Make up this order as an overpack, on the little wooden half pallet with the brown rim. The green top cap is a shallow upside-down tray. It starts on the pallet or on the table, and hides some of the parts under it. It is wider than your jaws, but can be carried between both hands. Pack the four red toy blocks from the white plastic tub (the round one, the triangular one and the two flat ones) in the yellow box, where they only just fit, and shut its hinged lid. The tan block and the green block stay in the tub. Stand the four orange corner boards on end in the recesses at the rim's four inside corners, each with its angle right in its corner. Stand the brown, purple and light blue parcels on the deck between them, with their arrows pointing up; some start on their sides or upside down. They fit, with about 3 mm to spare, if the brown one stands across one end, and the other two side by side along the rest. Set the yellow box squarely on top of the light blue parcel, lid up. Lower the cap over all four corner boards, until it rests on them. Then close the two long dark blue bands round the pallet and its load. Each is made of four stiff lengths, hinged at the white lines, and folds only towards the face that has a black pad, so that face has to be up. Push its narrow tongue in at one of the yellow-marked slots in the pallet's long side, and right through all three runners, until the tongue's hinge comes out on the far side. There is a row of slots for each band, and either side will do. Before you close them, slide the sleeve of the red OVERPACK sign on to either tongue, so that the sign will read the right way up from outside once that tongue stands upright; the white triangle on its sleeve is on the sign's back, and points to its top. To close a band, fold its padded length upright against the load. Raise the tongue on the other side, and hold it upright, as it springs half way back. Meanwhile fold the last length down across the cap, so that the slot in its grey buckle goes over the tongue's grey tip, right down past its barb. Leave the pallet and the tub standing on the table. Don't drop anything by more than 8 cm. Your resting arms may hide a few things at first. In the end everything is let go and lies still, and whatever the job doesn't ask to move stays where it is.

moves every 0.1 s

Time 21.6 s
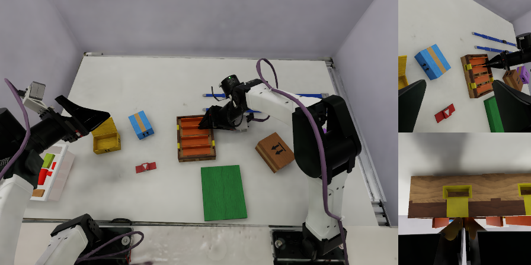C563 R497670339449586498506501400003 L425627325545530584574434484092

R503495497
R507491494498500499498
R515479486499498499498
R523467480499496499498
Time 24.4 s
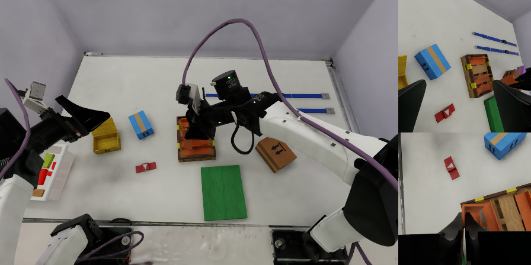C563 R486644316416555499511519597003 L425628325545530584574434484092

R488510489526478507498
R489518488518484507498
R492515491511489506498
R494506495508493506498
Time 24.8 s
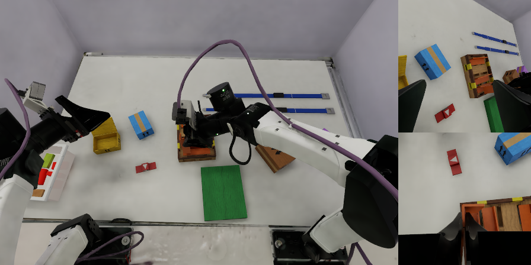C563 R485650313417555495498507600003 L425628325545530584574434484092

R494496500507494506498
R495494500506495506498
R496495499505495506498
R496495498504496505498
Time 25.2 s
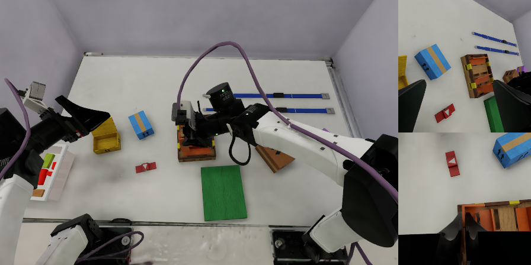C563 R484650313416554495496503600003 L425628325545530584574434484092

R497496498503496505498
R499496498502497503498
R499496498502498503498
R500497499
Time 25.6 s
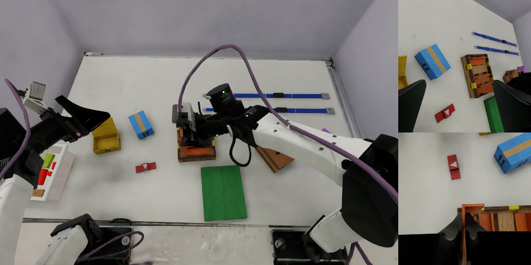C563 R483650313414551493493501600003 L425628325545530584574434484092

R501497500
R501496501
R501495501
R500496500
R500496500
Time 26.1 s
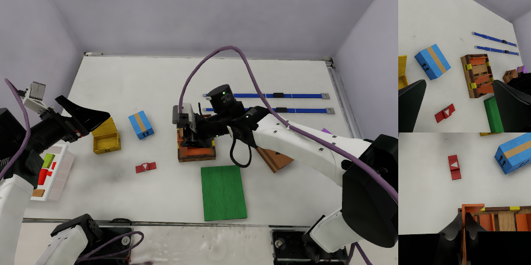C563 R483650313414551493492501600003 L425628325545530584574434484092

R500497500
hold
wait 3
R500504499
R499507498
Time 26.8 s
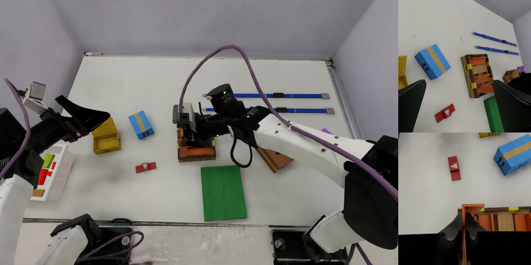C563 R483649313414550494492500600003 L425628325545530584574434484092

R499510497
R499512496
R498512495
R498512496
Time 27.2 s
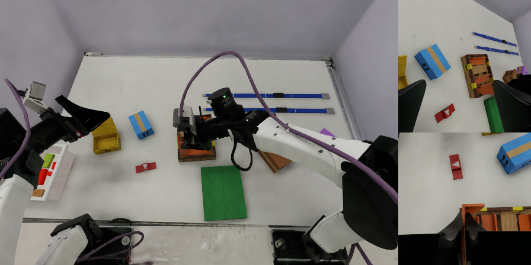C563 R483651311414550493492500600003 L425628325545530584574434484092

R498510497
R498508500
R499506501
R499505501
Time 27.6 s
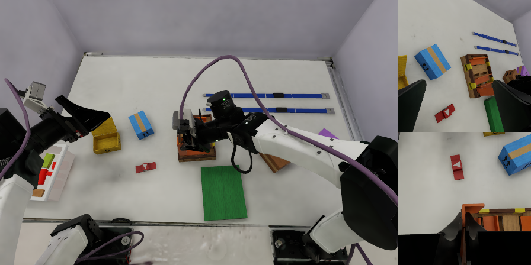C563 R483652311413550493491499600003 L425628325545530584574434484092

R500506501499502498498
R500506501498502498498
R500506501498502498498
R501506501499502498498
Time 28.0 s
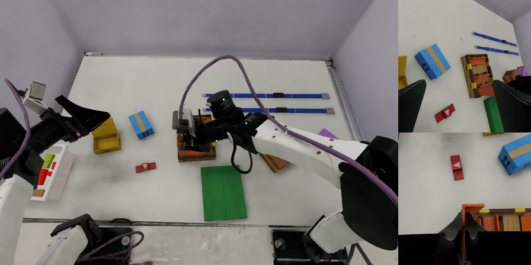C563 R482652311414550493492500600003 L425628325545530584574434484092

R501506501
R500505500
R500504500
R500503500
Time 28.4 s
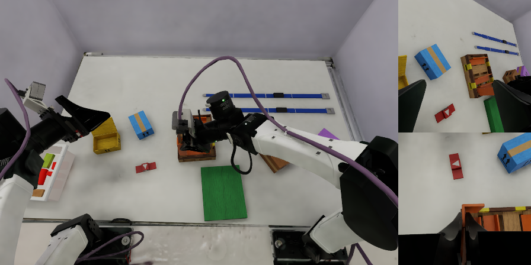C563 R483652311414551494493500600003 L425628325545530584574434484092

R500503500
R500503500
R500502500
hold
hold
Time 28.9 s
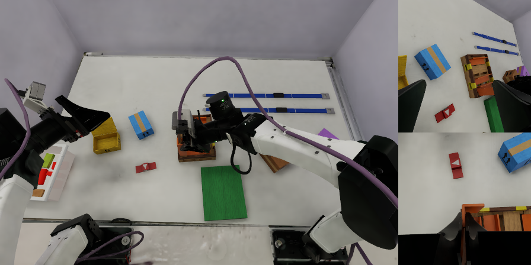C563 R483653311414551494493500600003 L425628325545530584574434484092

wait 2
R500502501
R499505502
R498507501
R498509500
R497508499
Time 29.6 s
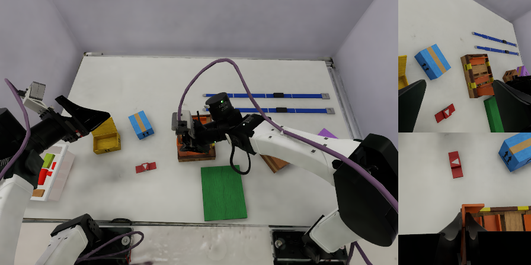C563 R482655311414551494493501600003 L425628325545530584574434484092

R497509498501500501498
R497509498
R499506498
R499503498
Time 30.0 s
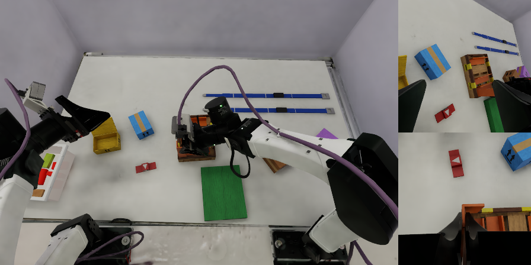C563 R482658310414551494493500600003 L425628325545530584574434484092

R500503498
R501503498
R500500500
hold
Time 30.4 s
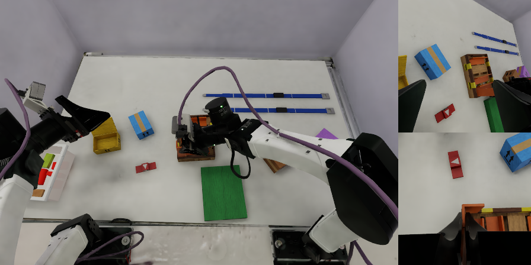C563 R481657310413550495494499600003 L425628325545530584574434484092

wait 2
R500500500500500500518
R500500500500500500518
R500500500500500500516
hold
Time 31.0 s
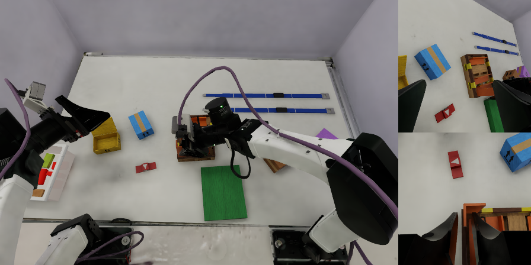C563 R481657310413550495494499600019 L425628325545530584574434484092

hold
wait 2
R506499499499499499500 L515511494495511511500
R512498497499498499500 L531521487490521522500
R522491493497496500500 L544519486488531532500
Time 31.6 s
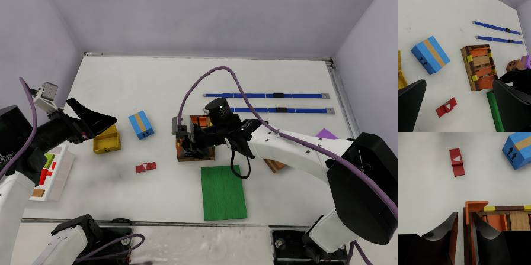C563 R482659310414551494493501600019 L431631324552538577577440478092

R528481489496493502500 L547510488491535538500
R529459496498495506500 L542504491494535541481
R524438501500498509500 L540505490495535542481
R532439504497509514516 L538506490494535542474
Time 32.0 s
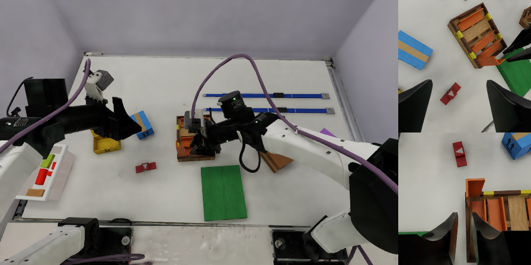C563 R491651310414550493494504600021 L450631322561560552578466448072

R542447507492519517516 L536505490494535542487
R561461507485529518531 L533504490495536542479
R571470507480535519521 L532502489495536542487
R572471509479537520534 L531502489495537542474
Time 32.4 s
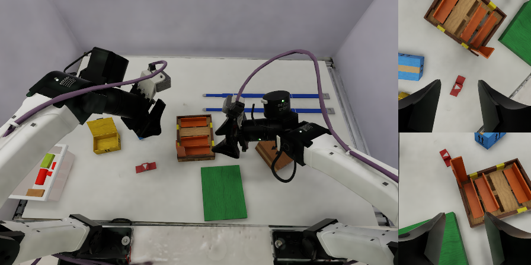C563 R511643312409539516524517595057 L468631321550582527560490420048

R572470509479537520521 L530502491495537542482
R571473506478537520531 L530512493494536541484
R571479503475537519519 L529522494493535541495
R571483503474538520513 L525540495492531537500
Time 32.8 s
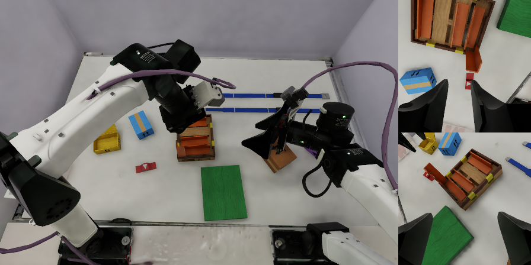C563 R532637315416530545554537576090 L484634321530595512531502405029

R571483504475538520500 L521552496491527534500
R573479510480538519500 L516554500494520526500
R573474514485539516500 L517548506498514518500
R560482514488532512500 L508537505500507510500
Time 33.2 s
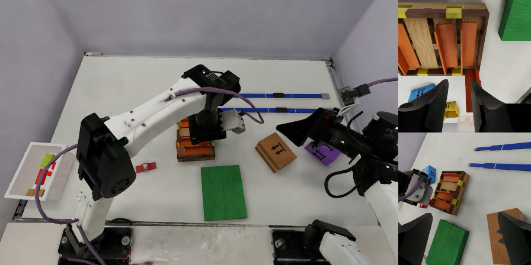C563 R559631319441528575572560534091 L495656320504600499507499400029

R547487513492525508500 L502528503501501506500
R527493508495515505500 L498514502502499503500
R515497505497509503500 L494508499501499504500
R507495503499504501500 L494503499500499504500
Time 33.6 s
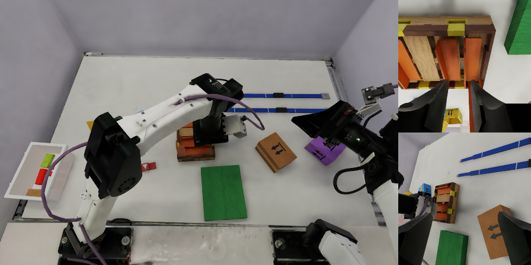C563 R567630320451530582573566519091 L497661322504600501506501400029

R505493503 L494500498500499504500
R505493503 L493500497499499504500
R505492503 L492500496499499504500
R505492503502502499500 L493500496499499504500
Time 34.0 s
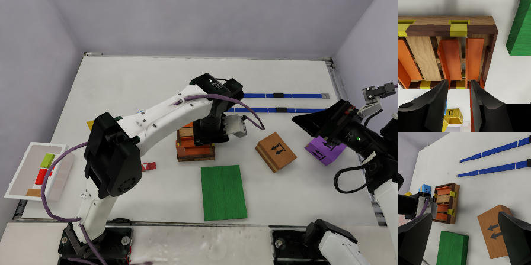C563 R568629321452530582573566518091 L497661322503600502507502400029

R503494502 L493500496499500504500
R501497501 L494500495498500503500
L496500496
L498500497
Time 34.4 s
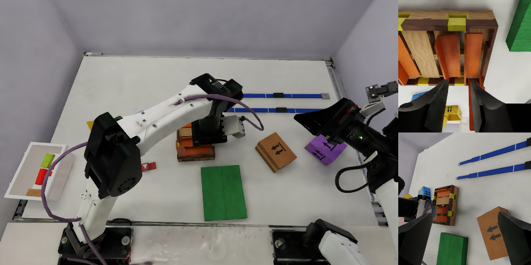C563 R568629321453530583573566518091 L495661321500600501507501400029

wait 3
L502501500
L502501500
L502501501
hold
